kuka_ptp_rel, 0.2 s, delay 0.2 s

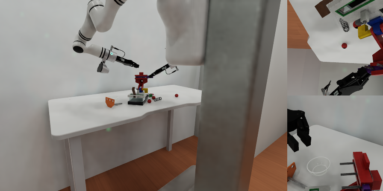R joints -10 109 -119 -108 46 33 -26, 340 -56 160, 62 58 -53, 64 -76 -8, 17. L joints -52 -93 -48 -14 -149 97 120, 327 69 230, -15 -93 -34, 99 -13 -9, 16. Camera -428 576 273, 78 -58 -24, -60 -80 0

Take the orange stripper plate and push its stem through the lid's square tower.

R: PTP_REL {A1 0.84, A2 0.65, A3 0.34, A4 0.48, A5 -0.52, A6 0.54, A7 0.34}
R: GRIP(2.3)
L: GRIP(15.1)
